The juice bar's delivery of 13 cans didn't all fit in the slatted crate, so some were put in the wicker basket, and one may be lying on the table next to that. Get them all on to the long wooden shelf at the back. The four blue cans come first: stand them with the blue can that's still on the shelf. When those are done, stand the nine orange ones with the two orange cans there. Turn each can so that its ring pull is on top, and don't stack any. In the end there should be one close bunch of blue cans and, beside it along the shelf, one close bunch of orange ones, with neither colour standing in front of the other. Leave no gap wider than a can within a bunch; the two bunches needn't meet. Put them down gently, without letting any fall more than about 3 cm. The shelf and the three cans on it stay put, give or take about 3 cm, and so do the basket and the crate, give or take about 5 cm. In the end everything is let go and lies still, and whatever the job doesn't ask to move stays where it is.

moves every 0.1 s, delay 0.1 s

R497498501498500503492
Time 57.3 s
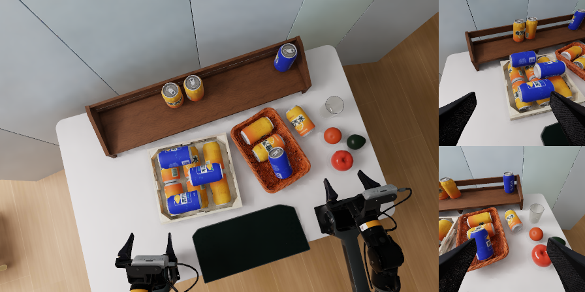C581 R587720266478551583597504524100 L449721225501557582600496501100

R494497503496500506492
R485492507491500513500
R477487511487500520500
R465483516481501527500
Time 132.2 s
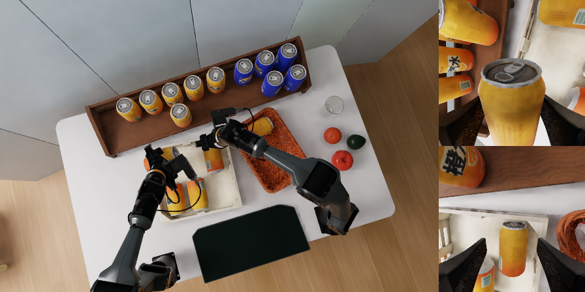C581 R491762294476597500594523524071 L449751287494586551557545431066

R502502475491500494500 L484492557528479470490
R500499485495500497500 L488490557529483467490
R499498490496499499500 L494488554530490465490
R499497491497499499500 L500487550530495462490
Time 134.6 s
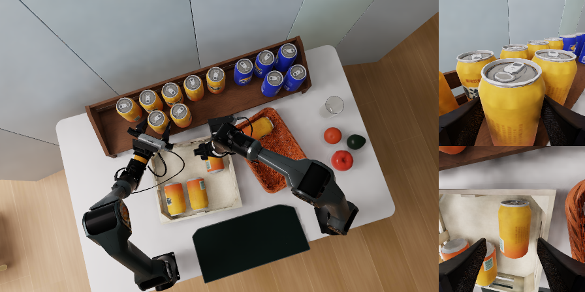C581 R491762288481598493595520522071 L447753319537518591593498463066

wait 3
L500501500
L500503501
L500503501500500500514
L500504501500500500511
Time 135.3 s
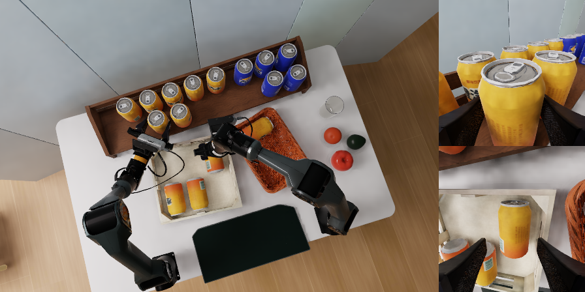C581 R491762288481598493595520522071 L447753319537517591593498463066

L500502501500500500509
L500509499497500501500
L498512493494500502500
L496511487494500502500
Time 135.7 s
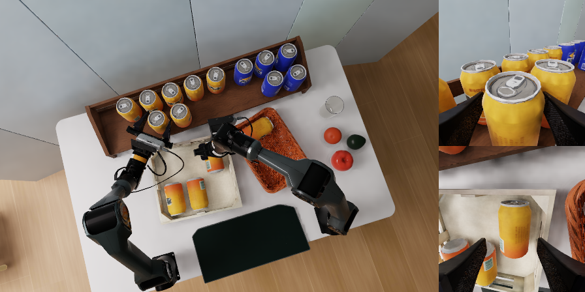C581 R491762288481598493595520522071 L446750319537512592593499463076

L492503477495500504500
L491497469495500506500
L493486467500499518500
L494479468504498528500
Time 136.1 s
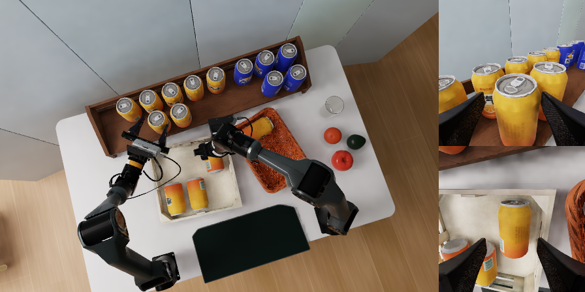C581 R491762288481598493595520522071 L443743312535513593593505465076

L504484471505500538500
L511492473504502541500
R499509499499500499500 L524508474499507542500
R498518498498499497500 L535520473495512543500
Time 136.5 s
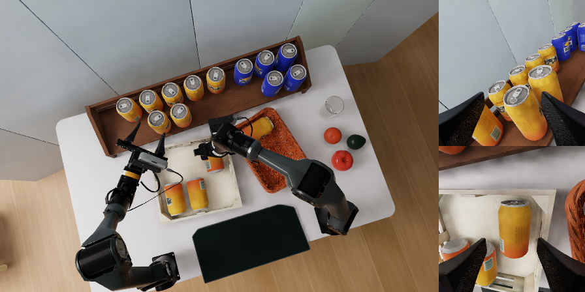C581 R491762288481598493595520522071 L446733304531516594580549466076

R497531497497499496500 L538532473491515543500
R496539497496499495500 L538539472489517544500
R495536497497500497500 L527542475488515545500
R495529498498499498500 L517541478488513546500
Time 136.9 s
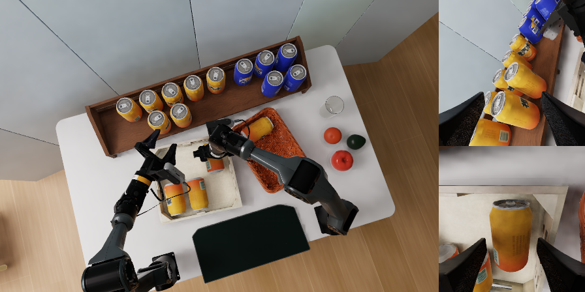C581 R491774286488599488597514522071 L459739297535536587541577452076

R494521500 L507538479488511547500
R495519501 L501535478488511547500
R496512501 L497532473487513546500
R496506501 L495529468487515545500
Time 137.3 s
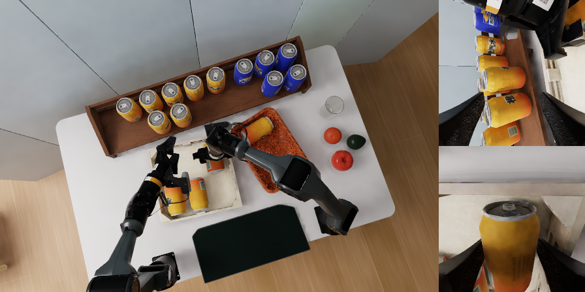C581 R490780286489599487597514522071 L462748290523558578491581442076

R498503501501500501460 L494528461485518543500
R498502501501500501460 L494528456484520542500
R498494501501500502460 L492531447481522540500
R498487501501500502460 L490534439478524539500
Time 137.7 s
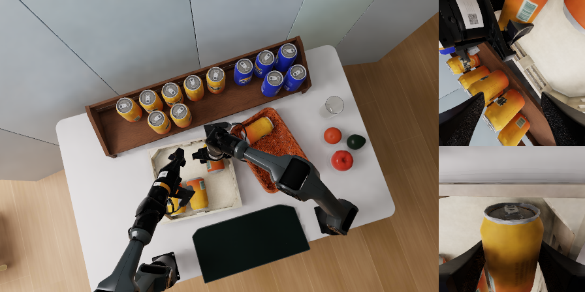C581 R490781286489599487597514522066 L462752281512572569450564442076

R498473501502500503460 L489536429473526535500
R499458501502500504490 L489535422471525532500
R499454501503500505490 L489531423471523526500
R499455502503500505490 L488528427472519522500
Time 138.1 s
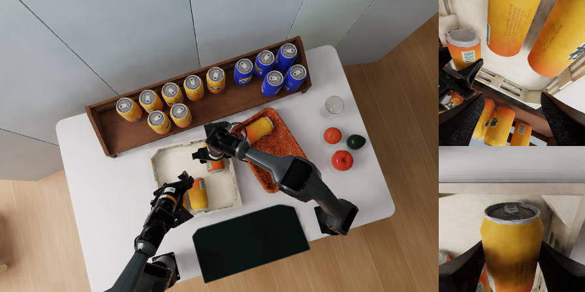C581 R490775286487598488596515522066 L461760259500589546415524454076

R498468502503501504490 L488522443478514516500
R498479502502501503490 L489517456482510512500
R498484502502501502490 L490512470488505508500
R498485502 L491509479491503506500
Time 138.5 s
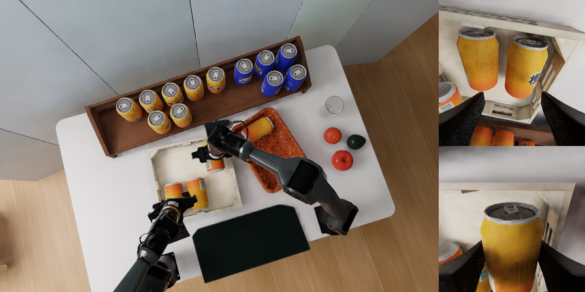C581 R490770286486598489596516522066 L460763247496594533408510463076

R498485502 L491508483492501505500
R498485502502500503490 L491509484493501505500
R498487503502500503490 L491508485493500505500
R498491503 L491508485493500505500
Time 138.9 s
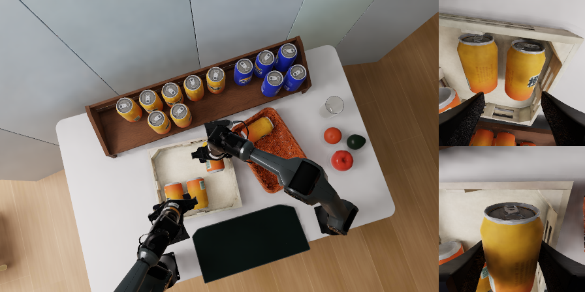C581 R489767286484598490596518522066 L460763246496595532407508463076

R499497501 L492507488494500505500
L495505492496500503500
L497503496
L499502498
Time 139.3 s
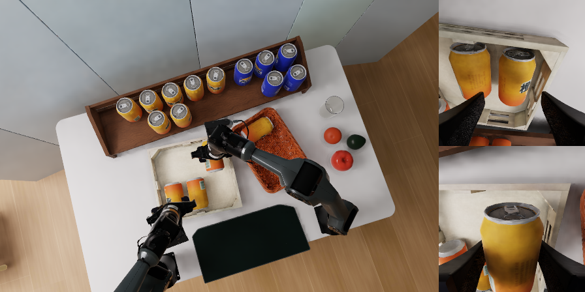C581 R489767286484598490596518522066 L458764243493596528407504463076

hold
hold
hold
hold
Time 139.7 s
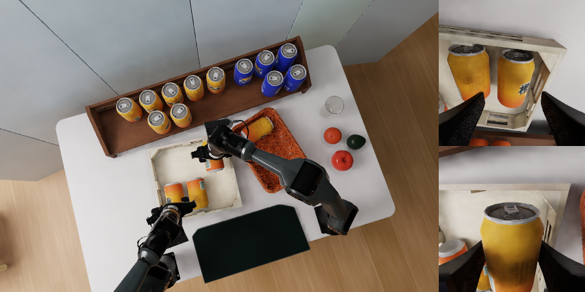C581 R489767286484598490596518522066 L458765243493596527407503463076

R499498505502500502490 L499506502500502501500
R498497510504500504490 L498511504500503502500
R495491524511500509490 L497522508500506503500
R492486537516500514490 L497530513501508503500
R490477552524498519490 L498530513501508502500
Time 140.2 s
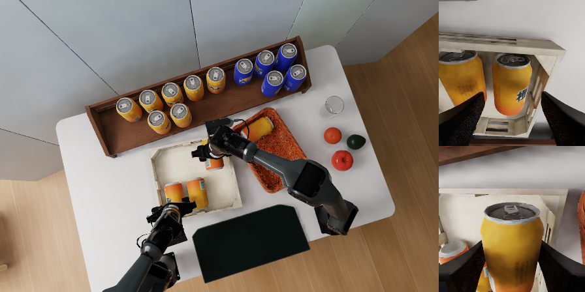C581 R488765290477597497594523524066 L457771243490596524405498469076

R490470563530497522490 L500526511502507501500
R490467565534493522490 L502521509502504499500
R489465563537489521490 L502519506501502498500
R489468554538485518490 L503515505
